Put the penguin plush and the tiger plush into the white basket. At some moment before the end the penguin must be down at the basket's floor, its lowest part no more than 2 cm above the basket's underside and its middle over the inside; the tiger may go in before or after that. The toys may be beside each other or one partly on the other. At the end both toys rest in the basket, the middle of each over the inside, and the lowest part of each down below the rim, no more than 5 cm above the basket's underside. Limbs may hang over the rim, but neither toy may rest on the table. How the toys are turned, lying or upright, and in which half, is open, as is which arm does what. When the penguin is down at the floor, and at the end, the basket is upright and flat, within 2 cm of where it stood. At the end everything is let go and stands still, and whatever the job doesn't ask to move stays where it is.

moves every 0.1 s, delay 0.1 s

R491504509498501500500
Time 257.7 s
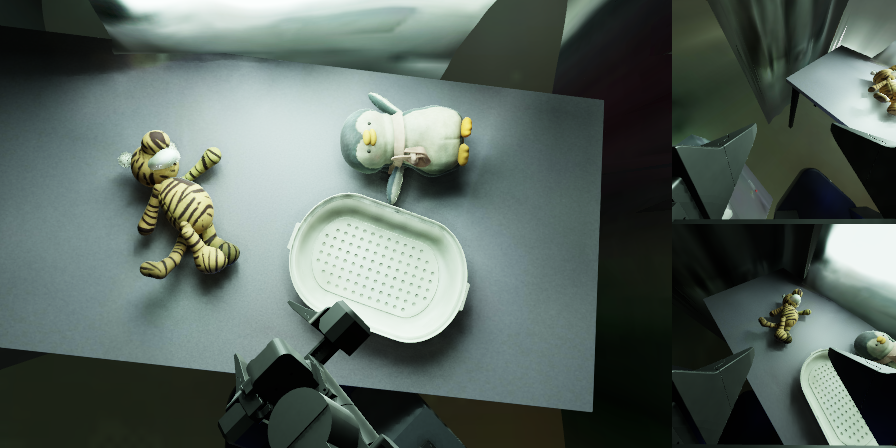C582 R481649236447565554570498571085 L393648150447563557573501568086

R482507518495502500500
R473513530493504501500
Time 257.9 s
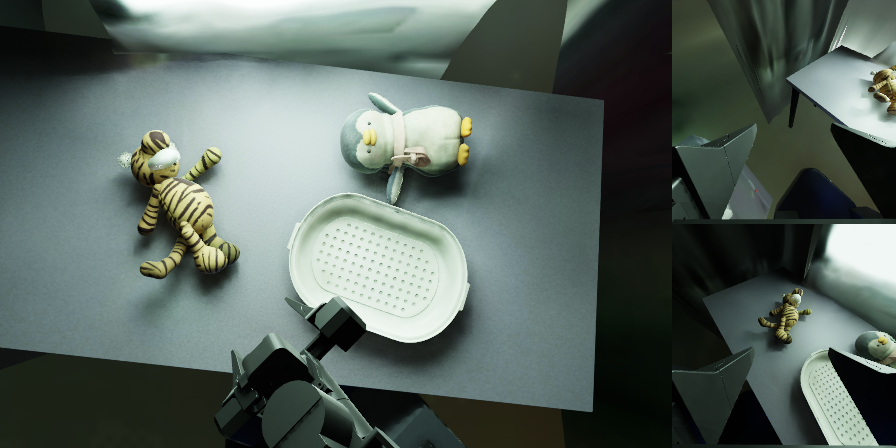C582 R479650238448567553571499571085 L393648150447563557573501568086

R467517536492505502500
R464526539491505501500
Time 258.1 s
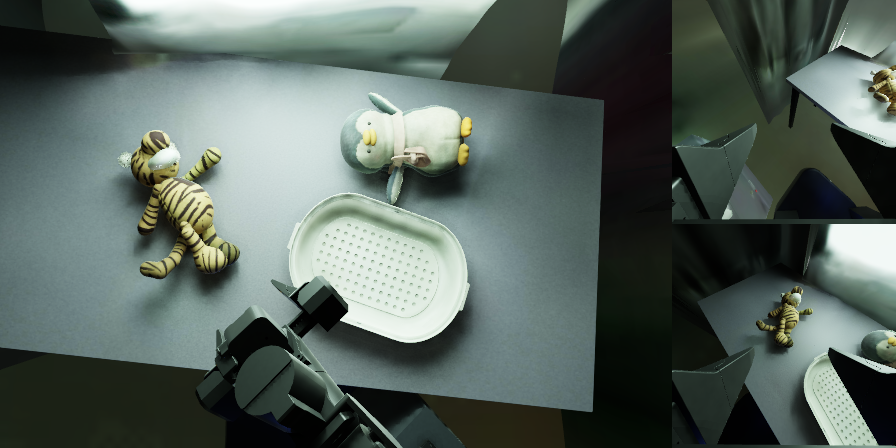C582 R473653245449569552573503568085 L393648150447563557573501568086

R464530538491505501500
R467534537491505501500
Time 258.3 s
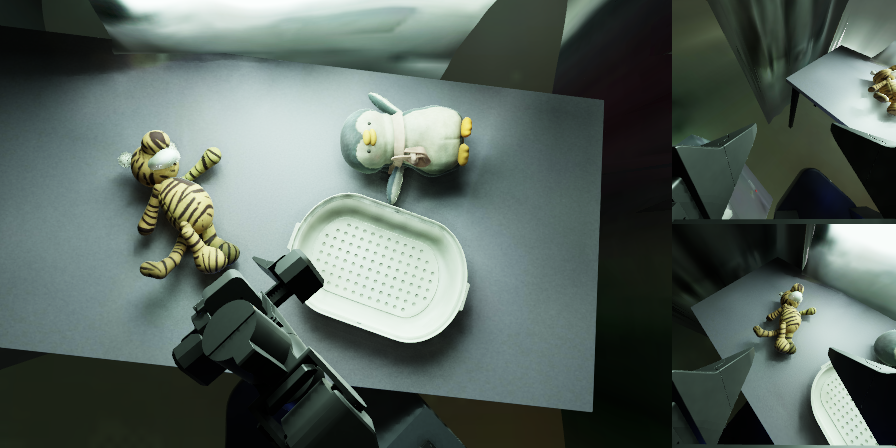C582 R466660252451572549576507565085 L393648150447563557573501568086

R469537536491505501500
R471540534492505501500
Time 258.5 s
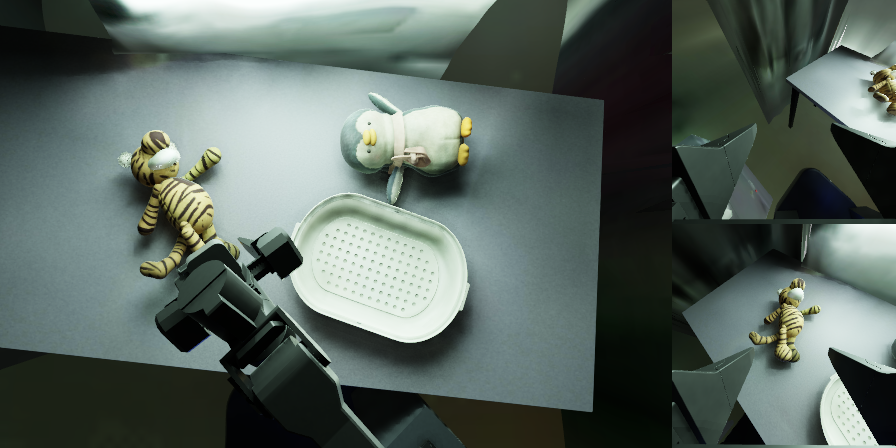C582 R460667260453575546578512561085 L393648150447563557573501568086

R472544532492505500500
R477543528493504500500
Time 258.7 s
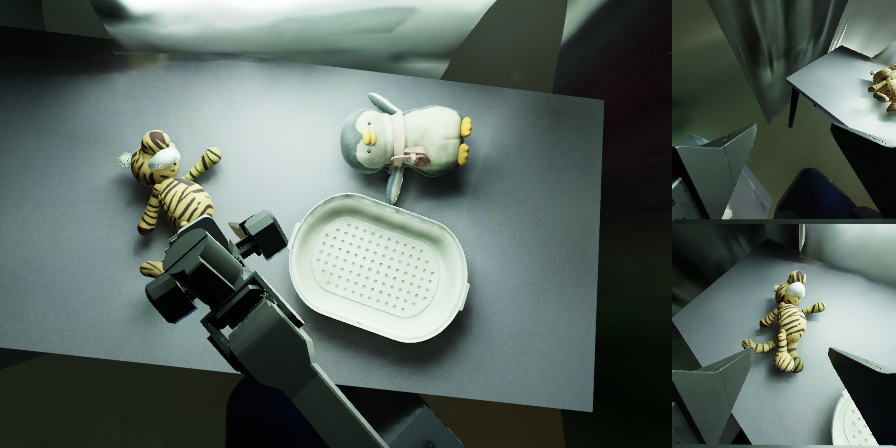C582 R455676266455578543581515557085 L393648150447563557573501568086

R480540524494504501500
R486530517495503501500
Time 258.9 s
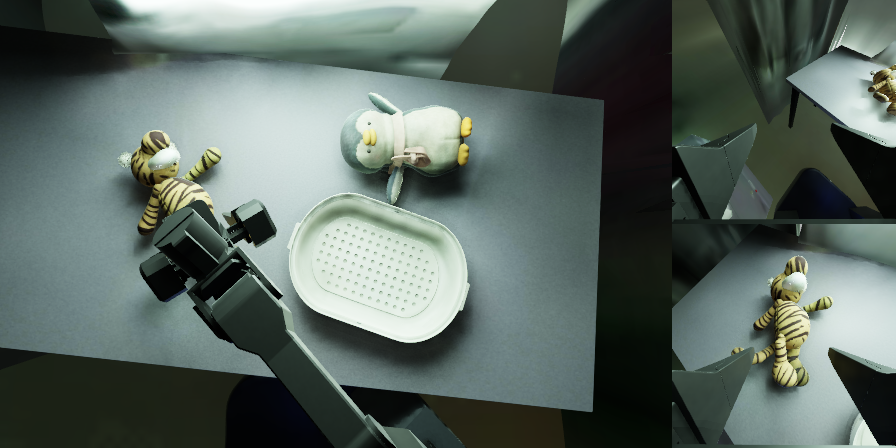C582 R450686271456580541582518554085 L393648150447563557573501568086

R491522512496502500500
R495510506
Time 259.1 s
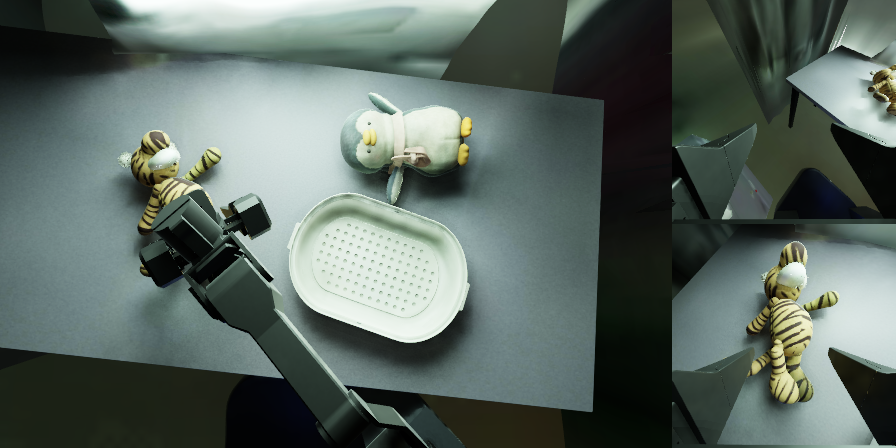C582 R448692274457581539584520551085 L393648150447563557573501568086

R497504503
hold
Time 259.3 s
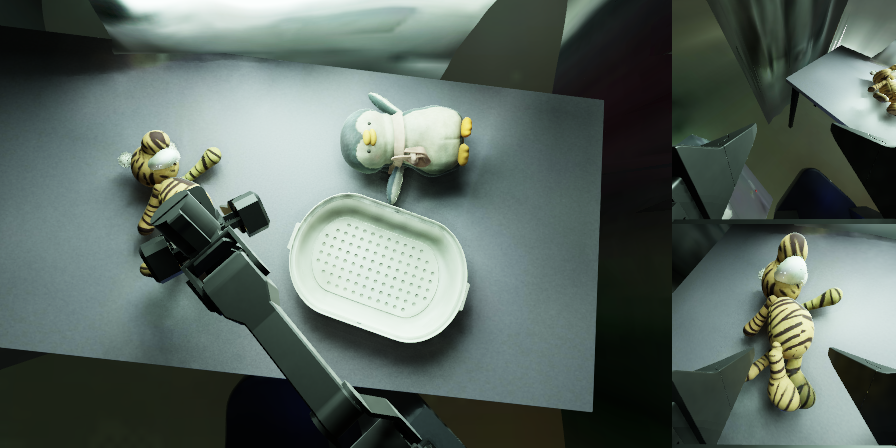C582 R448694275457582538584520551085 L393648150447563557573501568086

hold
hold
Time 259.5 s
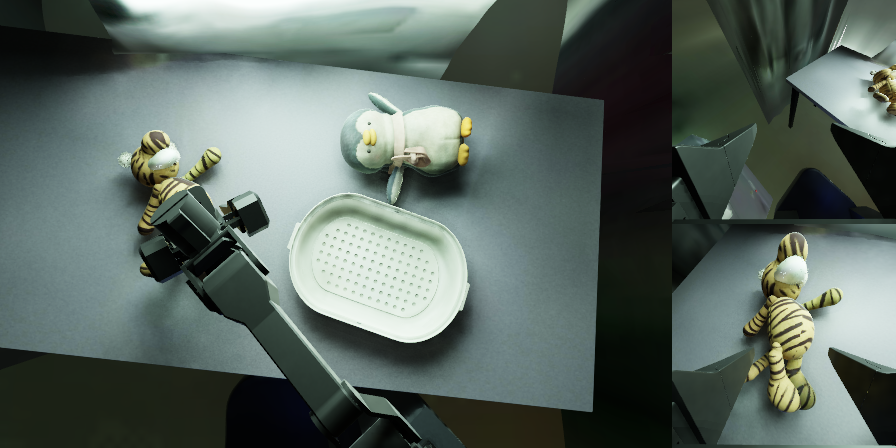C582 R447694275457582538584520551085 L393648150447563557573501568086

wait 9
R494511505
R487523510
R484528513
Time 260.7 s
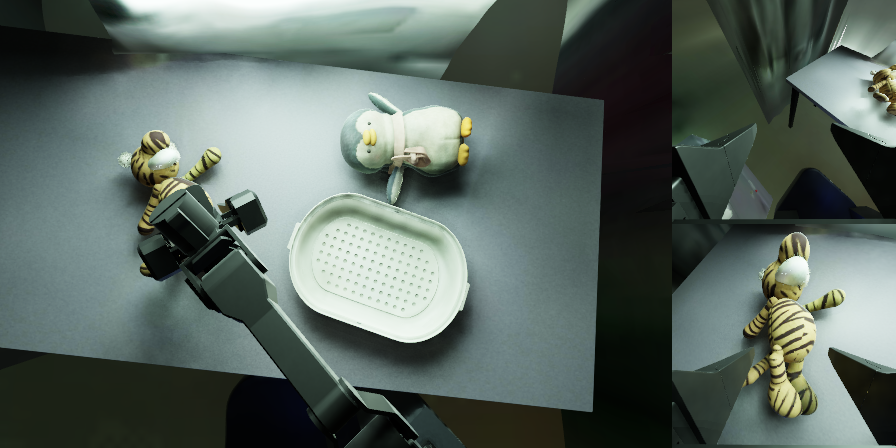C582 R446696276457582539584520551085 L393648150447563557573501568086

R486527514
R488523512
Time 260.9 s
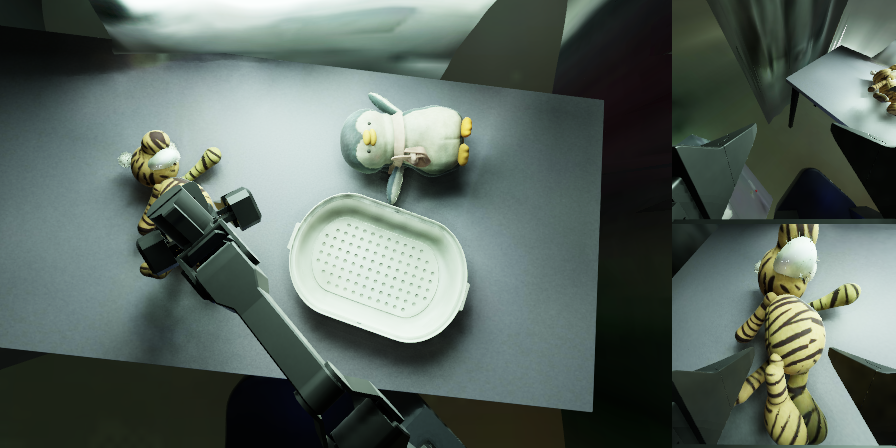C582 R443703279457582538584520551085 L393648150447563557573501568086

R488521510
R494512506501500501460
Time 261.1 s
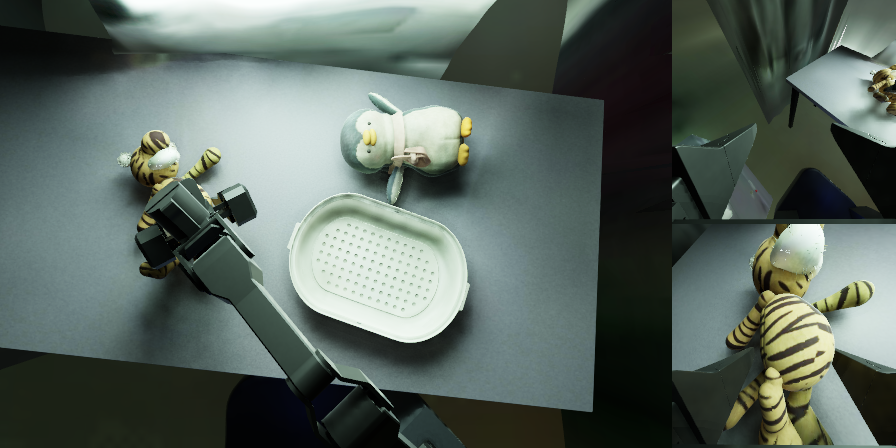C582 R440707281457582538584520551085 L393648150447563557573501568086

R498505502500501501460
R500500500500500500460
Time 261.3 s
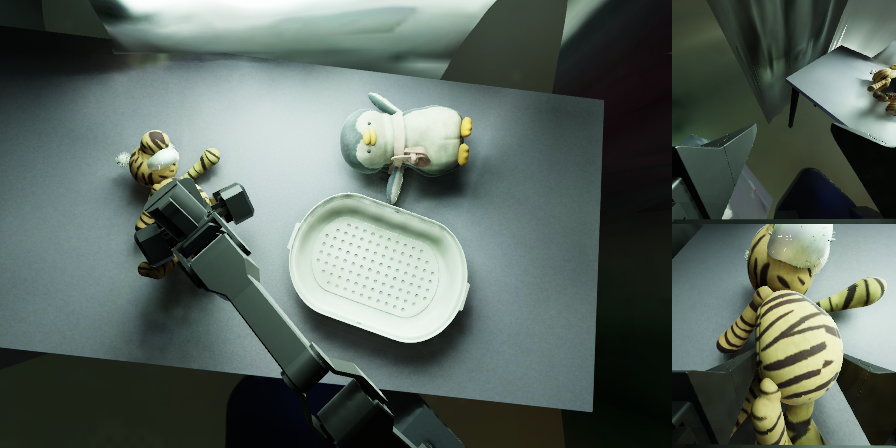C582 R439709282456581539583521551069 L393648150447563557573501568086

R500501500500500499460
R500500501500500500460
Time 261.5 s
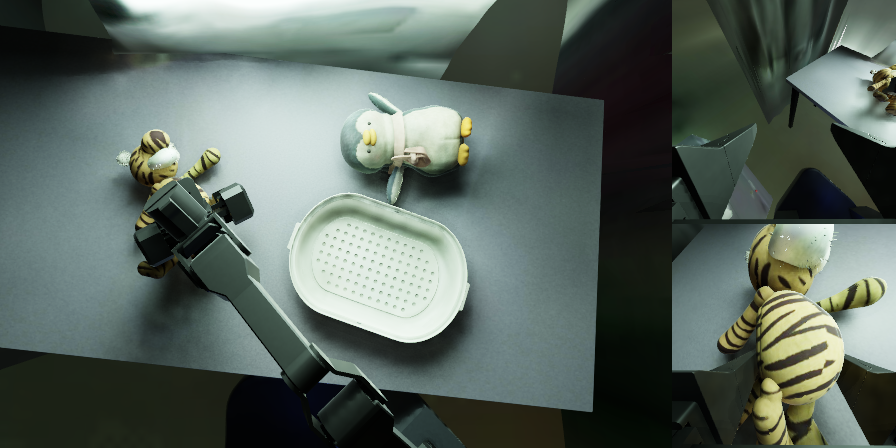C582 R439709282456581539584521551067 L393648150447563557573501568086

R500500500500500500460
hold
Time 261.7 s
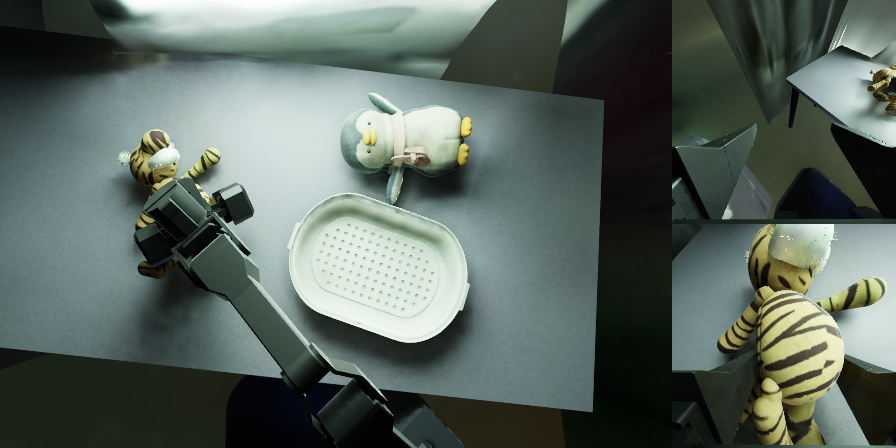C582 R439709282457581539584521551067 L393648150447563557573501568086

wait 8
R500486500
R501472499
R512458499500503500490
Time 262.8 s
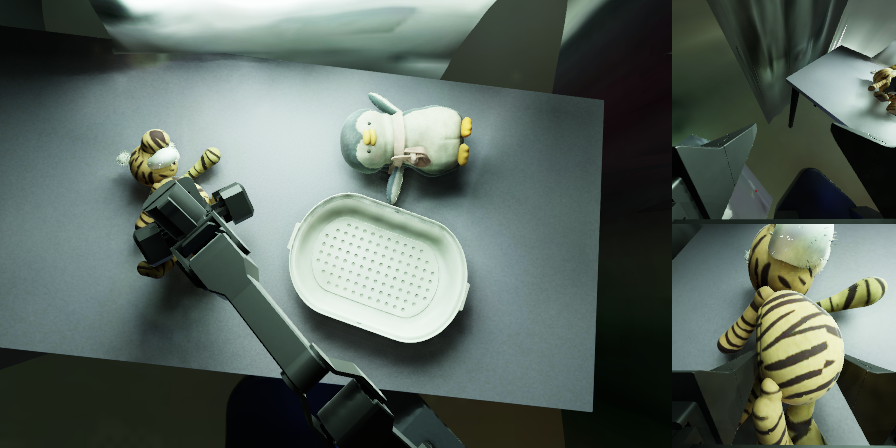C582 R439707282457582538584520551067 L393648150447563557573501568086

R522453500499505499490
R539459498498509498490
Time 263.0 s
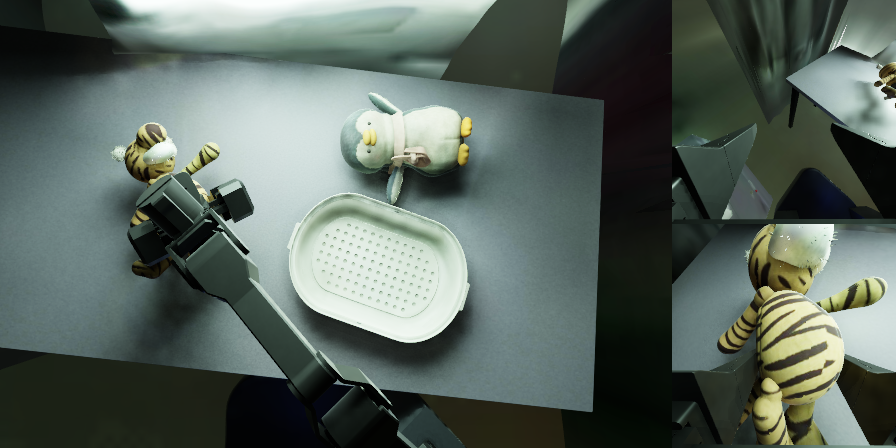C582 R442698282458582539585520549067 L393648150447563557573501568086

R552466497498513497490
R558472493498515496490
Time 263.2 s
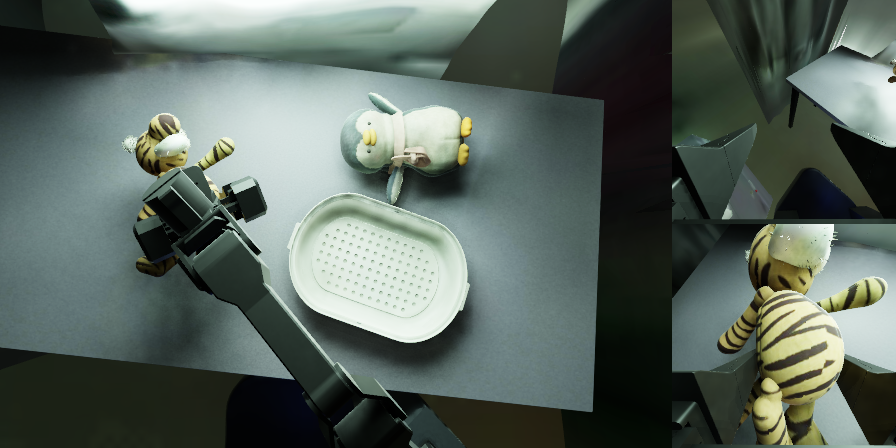C582 R450690281462583540588519543067 L393648150447563557573501568086

R559476491498515496490
R560478486498514497490
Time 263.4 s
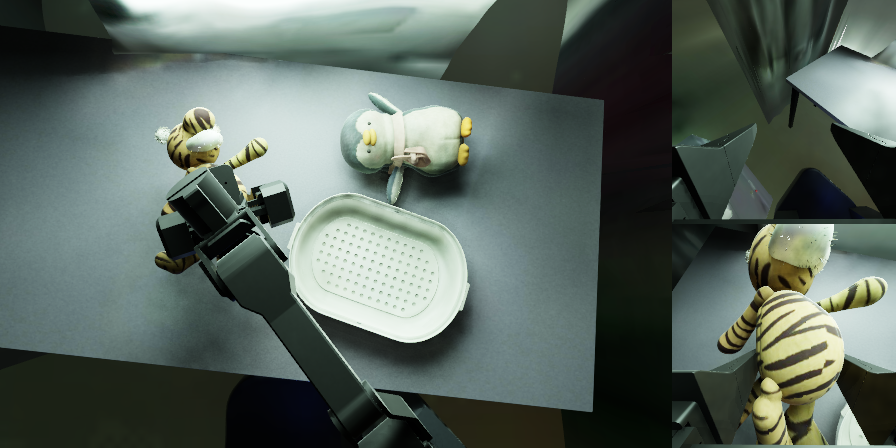C582 R462684280469585543593517533067 L393648150447563557573501568086

R560481483498514497490
R559484479498515496490
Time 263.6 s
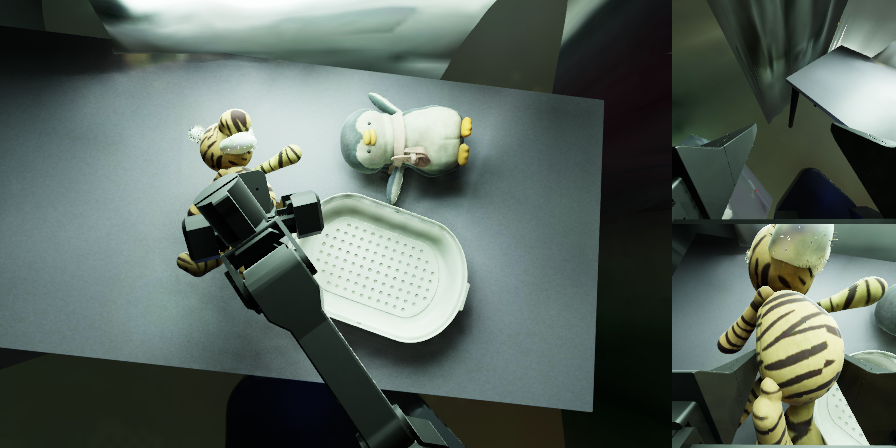C582 R474680277475586545596515524067 L393648150447563557573501568086

R559485476498515496490
R558488473498514496490
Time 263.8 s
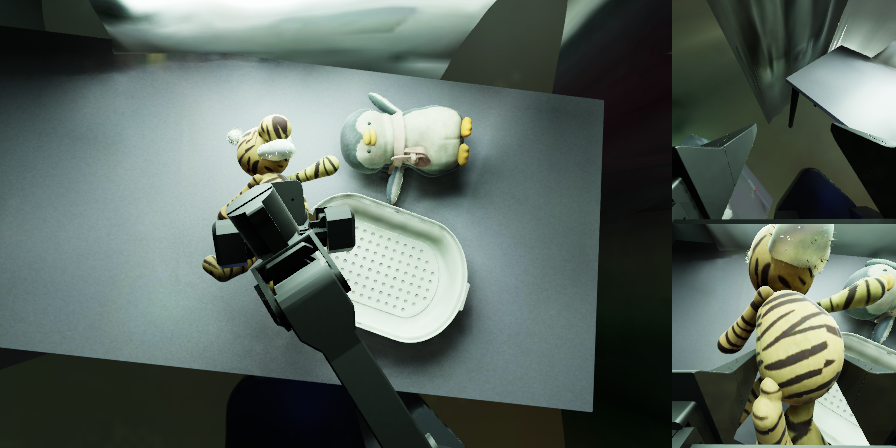C582 R486676273483587546598513513067 L393648150447563557573501568086

R557490471498514497490
R556493468498515497490
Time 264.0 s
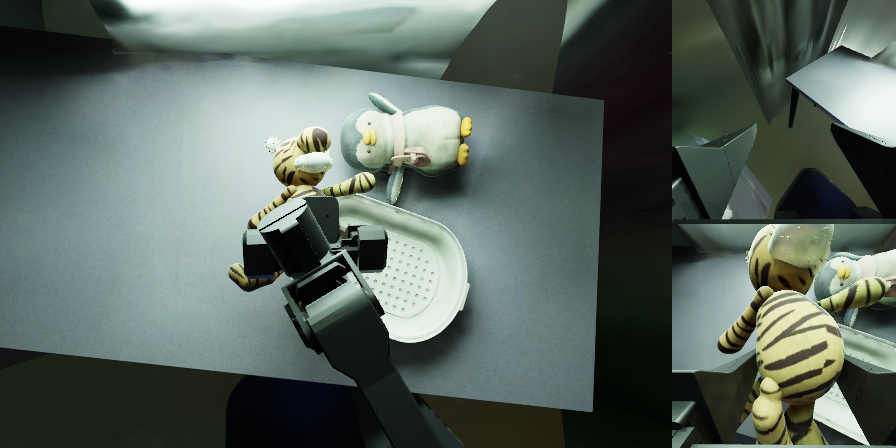C582 R498673267490588546599510503067 L393648150447563557573501568086

R555495465498515497490
R553498462498515496490
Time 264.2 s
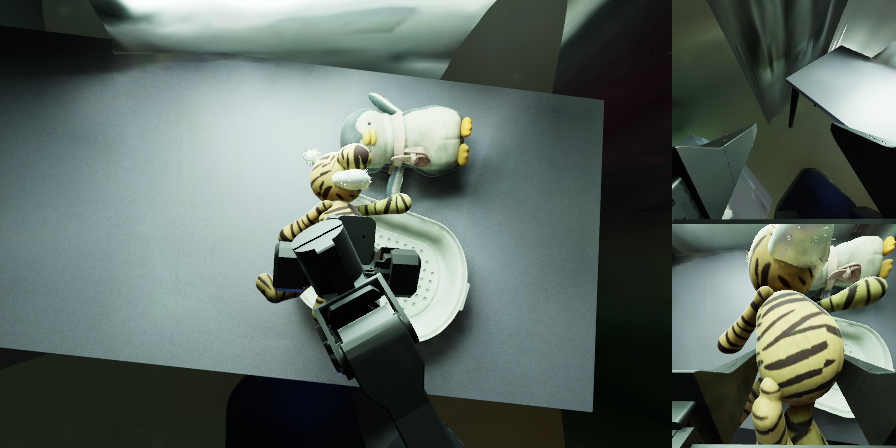C582 R509672260496589546599508493067 L393648150447563557573501568086

R551500460499514496490
R550504458499515496490
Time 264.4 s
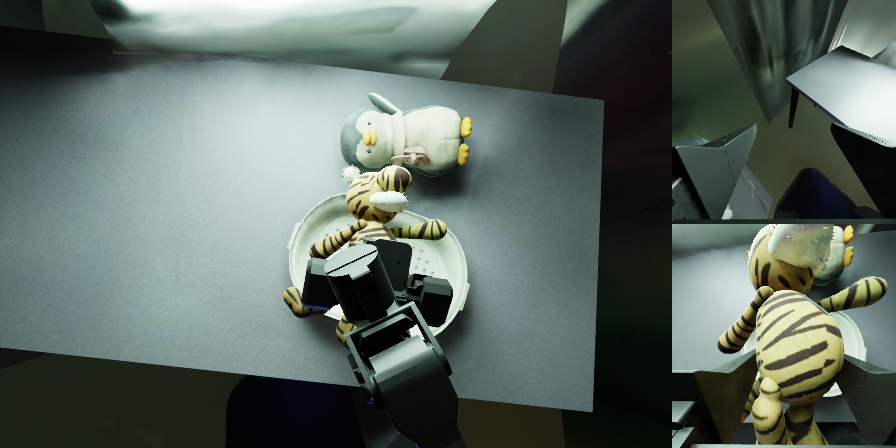C582 R520671253504589545598505483067 L393648150447563557573501568086

R548507457498515496490
R543509458498514496490
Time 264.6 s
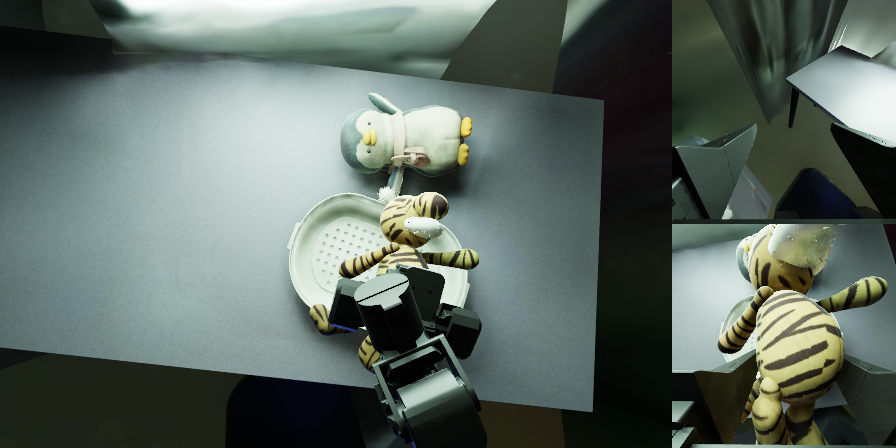C582 R530671244511589543596502473067 L393648150447563557573501568086

R538510460499513496490
R528508470500510497490
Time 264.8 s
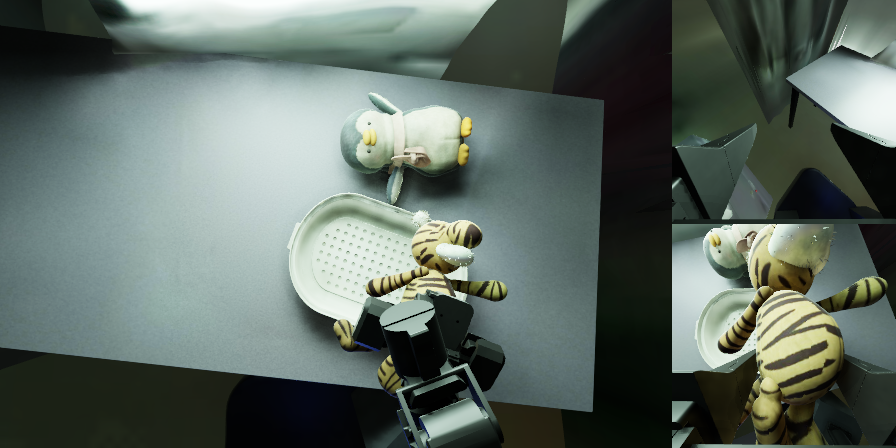C582 R538673235517590541593499464067 L393648150447563557573501568086

R519507478500507498490
R509502489500503499490
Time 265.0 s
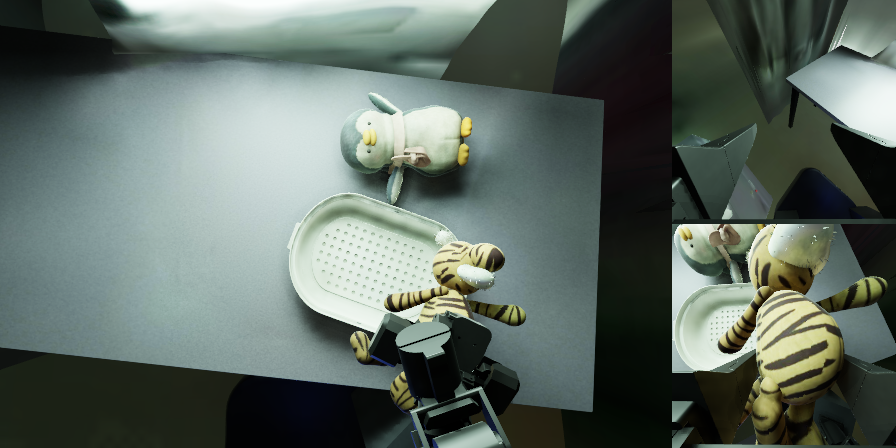C582 R543675230522589540590497458067 L393648150447563557573501568086

R504501495
hold
